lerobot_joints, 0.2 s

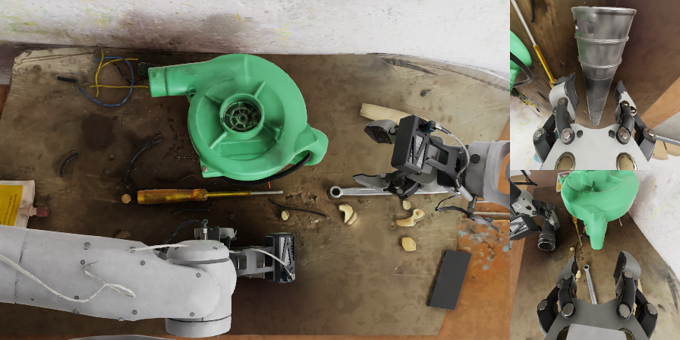R joints -5 -48 -29 -61 -44 -46 -38, 477 -141 125, 10 91 -39, 99 -11 0, 69. L joints 26 -66 8 -105 51 10 -76, 305 54 26, 26 1 -97, -95 -17 -26, 66. Camera 198 -24 1014, 25 4 -97, 15 -99 0
{"right_j1.pos": -4.9, "right_j2.pos": -47.5, "right_j3.pos": -29.5, "right_j4.pos": -60.5, "right_j5.pos": -43.8, "right_j6.pos": -45.9, "right_j7.pos": -38.0, "right_grip.pos": 57, "left_j1.pos": 26.4, "left_j2.pos": -65.6, "left_j3.pos": 8.4, "left_j4.pos": -105.0, "left_j5.pos": 51.3, "left_j6.pos": 9.5, "left_j7.pos": -76.3, "left_grip.pos": 55}

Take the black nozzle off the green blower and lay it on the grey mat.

{"right_j1.pos": -4.9, "right_j2.pos": -47.5, "right_j3.pos": -29.5, "right_j4.pos": -60.5, "right_j5.pos": -43.8, "right_j6.pos": -45.9, "right_j7.pos": -38.0, "right_grip.pos": 58, "left_j1.pos": 23.3, "left_j2.pos": -64.0, "left_j3.pos": 6.1, "left_j4.pos": -111.7, "left_j5.pos": 48.6, "left_j6.pos": 10.5, "left_j7.pos": -82.0, "left_grip.pos": 55}
